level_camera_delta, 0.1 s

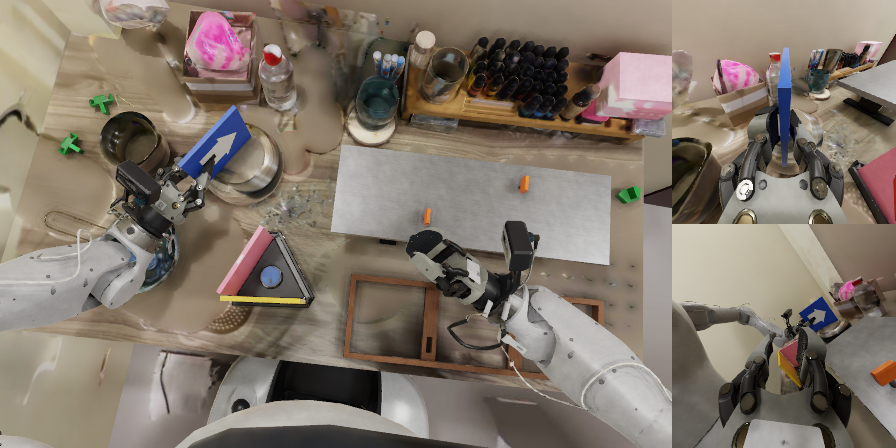R 117 684 84, -83 -35 44, 14 64 76, 34. L -222 779 243, 63 -2 77, 77 0 -63, 9. Camera 913, 0 99 17, 100 0 0

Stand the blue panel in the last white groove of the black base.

R491472530530491486501 L501504499498500501491
